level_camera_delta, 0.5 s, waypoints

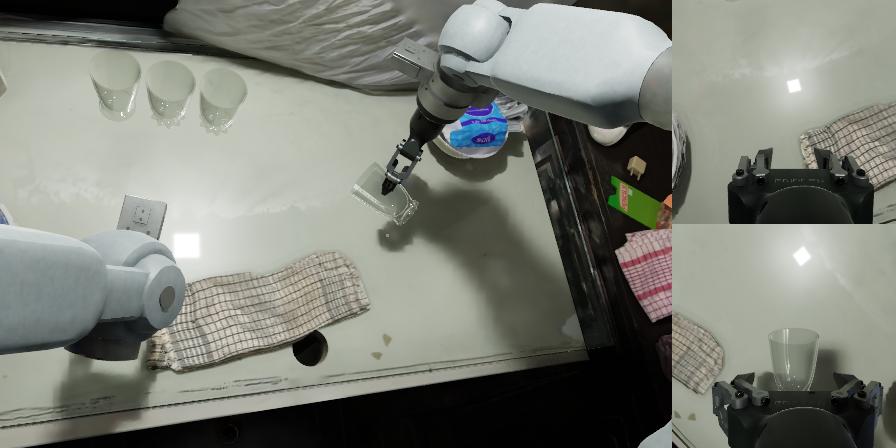R 363 772 405, 5 99 -15, 51 11 86, 94. L -16 773 183, 4 97 25, 99 -1 -12, 52. Camera 868, 30 89 35, 95 -32 0

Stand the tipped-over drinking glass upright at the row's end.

R506503498499500499501 L514509450498490500493
